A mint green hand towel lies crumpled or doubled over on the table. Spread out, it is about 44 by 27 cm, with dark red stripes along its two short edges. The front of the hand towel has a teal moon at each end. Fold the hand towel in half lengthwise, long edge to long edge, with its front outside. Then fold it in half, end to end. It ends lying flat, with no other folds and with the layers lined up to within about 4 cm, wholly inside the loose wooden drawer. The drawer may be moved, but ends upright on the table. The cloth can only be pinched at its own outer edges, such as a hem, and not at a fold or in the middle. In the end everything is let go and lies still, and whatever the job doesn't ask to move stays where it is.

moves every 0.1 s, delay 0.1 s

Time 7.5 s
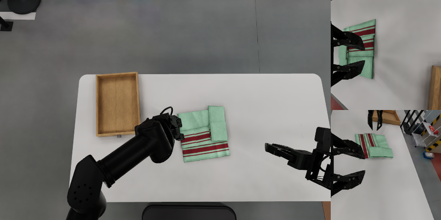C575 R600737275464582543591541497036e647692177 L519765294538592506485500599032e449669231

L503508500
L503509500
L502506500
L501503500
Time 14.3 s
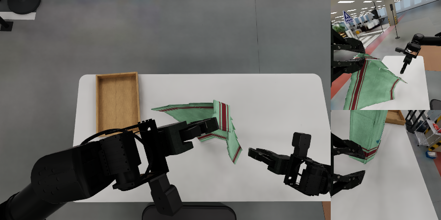C575 R583742270469585542593536496036e643697177 L525644277573559535437577502012e418644211

R473504494499499494500 L458535497500499501490
R473504494499499494500 L458536497
R472504494499498494500 L459536497
R474504495499499494500e492500516 L458537498
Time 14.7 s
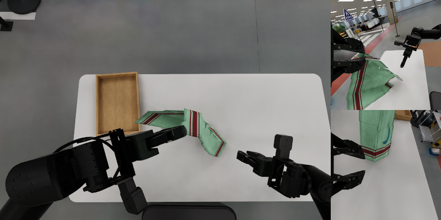C575 R575744268476588541596528496036e638700181 L511657276572559536436577502012e410647198

R473503495499499494500e494498517 L457536498500500501490
R477505494499498493500 L457536498
R475505495499498494500 L457536499
R482502497499499497500 L474521499
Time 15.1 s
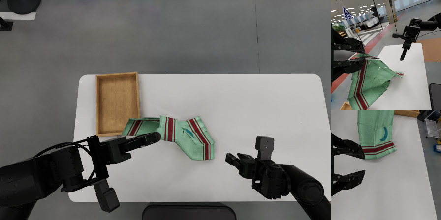C575 R565747266486591538598517497036e634701187 L491674275572560535436576503012e405648187

R491499500e501496507 L491506501
R499498502e506493505 L501497500
L501497500
L501497501
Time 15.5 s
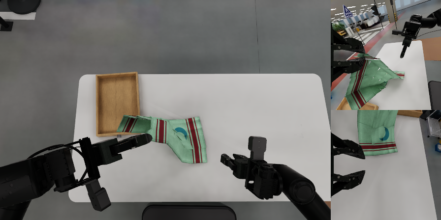C575 R563747266486591538599516497036e633701189 L489676275572560535435576501012e405648185

L501497501
L501497500
L500497500
hold
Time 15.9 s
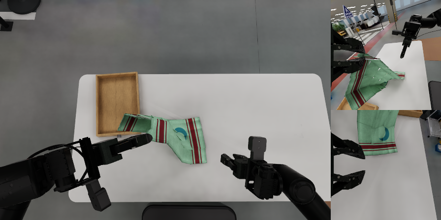C575 R563747266486591538599517497036e633701189 L489676275572560535435576502012e405648185

hold
hold
hold
hold
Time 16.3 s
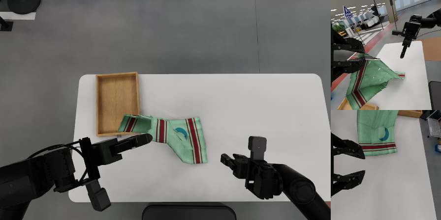C575 R563746266486591538599517497036e632701190 L489676275572560535435576502012e405648185

hold
R489512495500498497500
R478523491500497493500
R469528486500495492500
R468527487500495493500e482504513
R470527487500495493500e483502515
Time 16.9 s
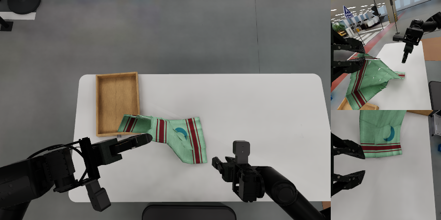C575 R553756262493592538600507502036e625705192 L489676275572560536435576502012e405648185

R472528488500495491500
R482517492499497495500
R491505496
hold
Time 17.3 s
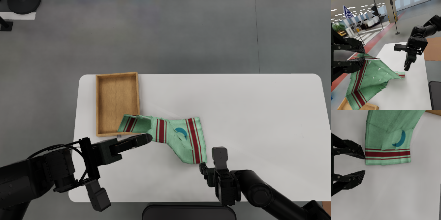C575 R546763259498593537600499506036e619706195 L489676275572560536435576502012e405648185

hold
hold
R499508506
R498515510
R498514509
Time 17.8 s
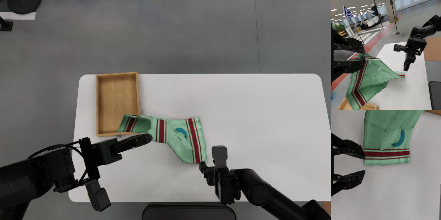C575 R546766261498593537600500506036e619706196 L489676275572560536435576502012e405648185

R498511506
R498510505501499500500e502495507
R499510504e503494508
R502509504
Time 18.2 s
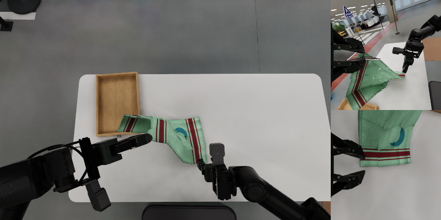C575 R544770263497593538600500507036e618705197 L489676275572560536435576502012e405648185

R502508503
R501508502
R499508501
R499507500
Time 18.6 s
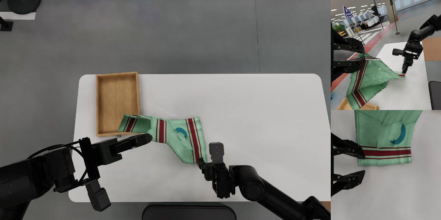C575 R545773264498592538600499507036e618705198 L489676275572560536435576502012e405648185

R499504499499500500464
R499502499499500500464
R499501500500499500472
R500500500500499500489
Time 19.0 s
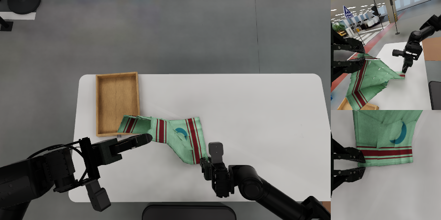C575 R545774264498593537600500507012e618705198 L489676275572560536435576502012e405648185

R500501500500500500489
R501501500500500499489
hold
hold
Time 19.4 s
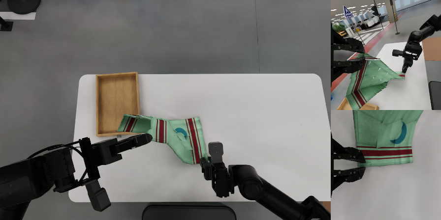C575 R545774264498593537600499507012e618705198 L489676275572560536435576502012e405648185

hold
hold
hold
R512483508499501503490 L501504507499500504490
R524466516498501505490 L502508513499501507490
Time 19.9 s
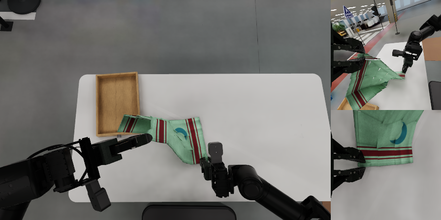C575 R545773263496593535600501508012e620703199 L489677276570562535433574501012e405648187

R536456526500503505490 L505507516499501507490
R536456525500503505490 L503509516499501508490
R535457523499502505490 L503508516498501508490
R535456524499502505490e528468511 L503509515498501508490
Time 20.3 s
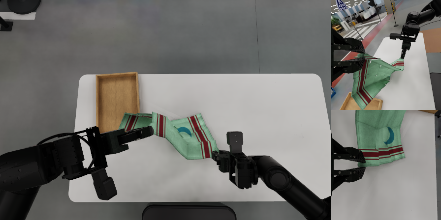C575 R558755272489594533599509506012e630695202 L490680282563571533425566501012e409650196

R535456524499502505490e528465511 L504508515499502508490
R537457524499502504490 L503509516499502508490
R535457524499503504490 L503509517498501508490
R534457524499503505490 L502510516498501508490
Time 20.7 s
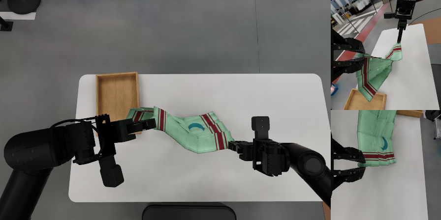C575 R570739280483594531598517503012e639683205 L491684288554578530418557501012e415650206

R536458524499502505490e517466508 L504510516499501507490
R537459525499502504490e515464508 L503510517499501507490
R539460526499503503490 L503510517498501507490
R537461525499502504490 L503511518499501506490
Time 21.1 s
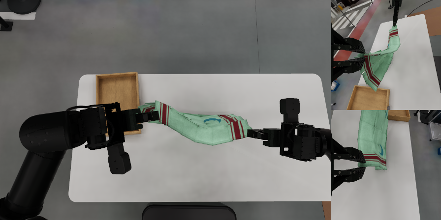C575 R582724287478593529597523502012e643672208 L493687294548583528413549502012e420650214

R536460524499502504490 L502511518499501506490
R536460525499503504490 L502511518499500506490
R535460525499502504490 L503511518499500506490
R534461524499502505490e490459519 L503512517498501507490
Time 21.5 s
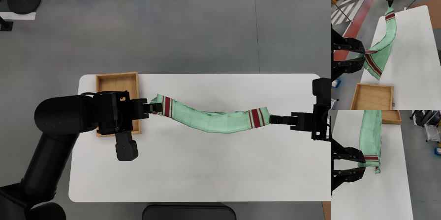C575 R598708297472592527596529500012e642659214 L494691302540588527409541503012e429649222

R528469516499502504490e492463514 L502514509498501506490
R527478506498502502490 L501517501498501505490
R513503486496500502490 L499526483496501503490
R505521471496499501490 L500534468495502502490
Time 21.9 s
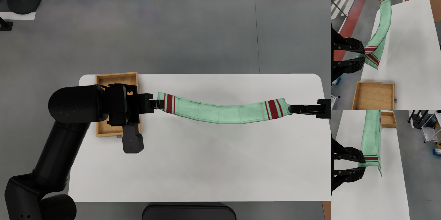C575 R607699300468591525594533498011e641650218 L495696303535591524406535503012e432649225

R504539462495499500490 L498542462494502501490
R504544463494499500490e524515472 L500545463495502500490
R503546465495498500490e519513475 L500548465495502500490e487525482
R504547466495499499490 L500548466495502501490e490524484
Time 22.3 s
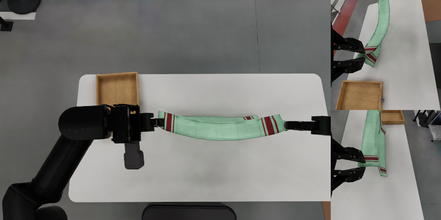C575 R607716285467593518594534498011e649657207 L494714288534593517406534503012e425657217

R502548467497500499490 L502548468496501501490
R500547469498500498490 L501548469498501502490
R499547469501500496490 L502549469501501503490
R498548470504501495490 L503550470504500505490
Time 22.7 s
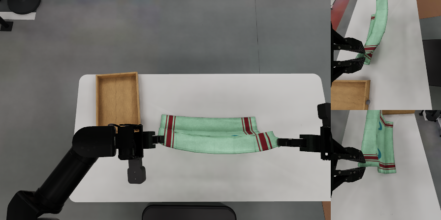C575 R607735274471594517595530497011e655663196 L494733277531594515405531503012e420665210

R498548469504501495490 L504550469504499505490
R498548468504501495490 L505550467504500505490
R497548468504501495490 L504551467504500505490
R497549467503501495490 L505550467504500505490
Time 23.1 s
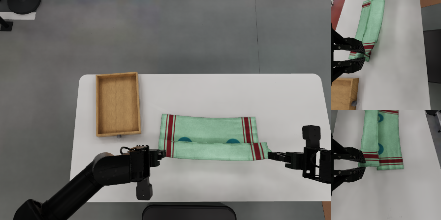C575 R606752265477594524597524497011e659666185 L494750268524594523403524503012e417670203

R497550466503501495490 L505550467503499505490
R496550466503500495490 L505551466503499504490
R497531476501500497490 L504532477
R498511487 L503512486
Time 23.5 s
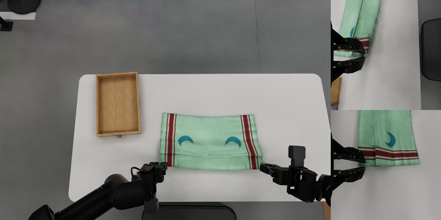C575 R605770254485594530599517497011e661668178 L495769257517594529402517503012e416677197

hold
hold
hold
hold
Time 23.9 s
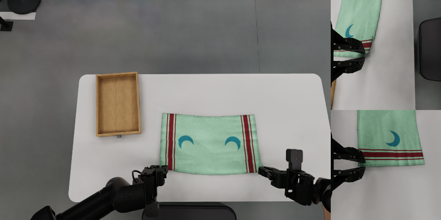C575 R604771253485594530599517497011e661669177 L496770256517594529402517503012e417678196

hold
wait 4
R500500500500500500525 L500500500500500500525
R500500500500500500525 L500500500500500500525
R500500500500500500522 L500500500500500500522
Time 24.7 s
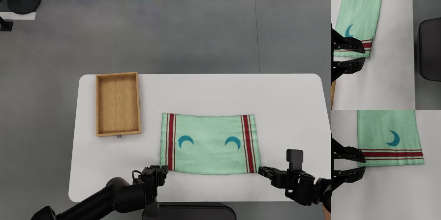C575 R605771253485594530599517497020e661669177 L496770255518594529402518503020e417678196

R500500500500500500510 L500500500500500500509
hold
hold
hold
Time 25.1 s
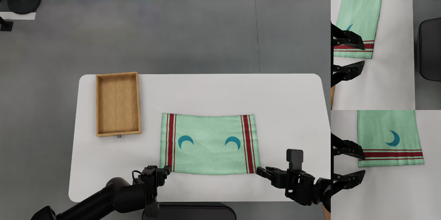C575 R605771253485594530599517497035e661669177 L496770255518594529402518503035e417678197

hold
R501493505501500497500 L501492506498500504500
R502485509502500493500 L501484512495501508500
R498486517504500489500 L507484524493502511500
R496492520504500487500 L507491530492501514500
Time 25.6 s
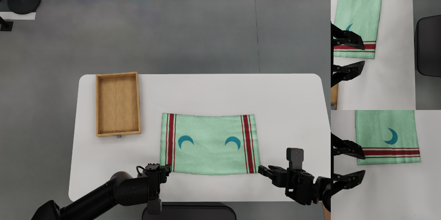C575 R607768255494595532600508496035e660669178 L496767258510597523400509503035e420678201

R492497512502500493500 L506496521495501508500
R493500504 L501499509
R498501501 L497501501
hold
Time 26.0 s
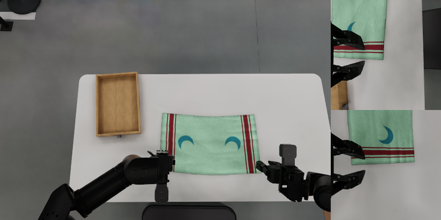C575 R606767259503594534600499496035e658673182 L498766264501598518400500504035e429680211

R498500500
R498500500
hold
hold
hold
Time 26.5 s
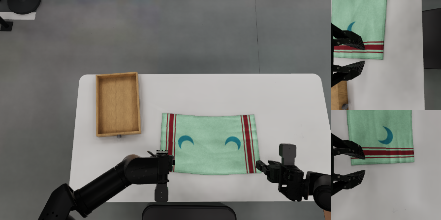C575 R606767259503594534600499496035e658673182 L498766264501598517400500504035e429680211

hold
R498505506500498501500 L497505503
R498509511500497501500 L495510506500501500500
R499509512501497500500 L494511507
R498507510 L495508506
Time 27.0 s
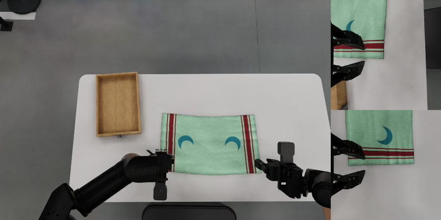C575 R605769262501594534600500499035e657674184 L497768265501598517400500505035e429680212

R498505506500498500500 L497505504
R499505504 L498505502501501500500
R500506503 L499506501
R500507502 L499508500
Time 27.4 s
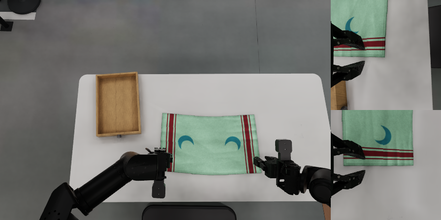C575 R605772264500594534600500501035e655676186 L496770267501598518400500506035e430681212

R499507502 L499509500
R500508502 L499508500
R500505501500500500465 L499505500499500500465
R500502500500500500465 L500503499499500500465
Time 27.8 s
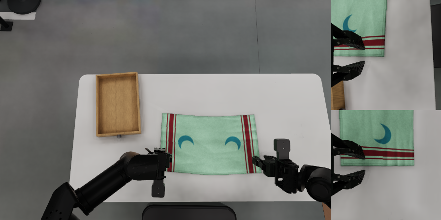C575 R605774265500594534600500501031e654677186 L495773267501598518400500506031e430681212

R500501500500500500473 L501501500500500500474
R500501500500500500490 L500500500500500500490
R500501500500500500489 L500500500500500500490
R500500499500500500489 L500500500500500500490
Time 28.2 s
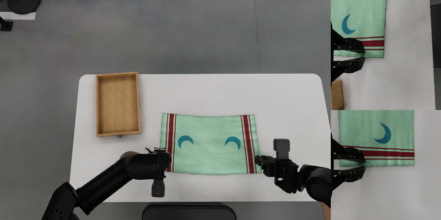C575 R605774265500594534600500501011e654677186 L495773267501598517400500506011e431681212

hold
hold
hold
hold
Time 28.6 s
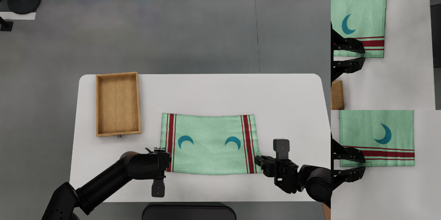C575 R605774265500594534600500501011e655676185 L495773267501598517400500506011e429681211

R501478494503501502490 L500478494503499498490
R501457488505501504490 L500457488506499496490
R504446485507501504490 L500446485507499494490
R505446485507502504490 L501446484506499494490
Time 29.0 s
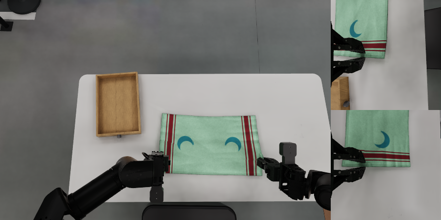C575 R604761261496591540600505500011e660668179 L495760263506597523400505504011e423676206

R503446483506502505490 L500446484506499495490
R504446484507502504490 L501446484507499495490
R505448480507502504490 L500447482508499494490
R504450476507502505490 L500449478508499494490
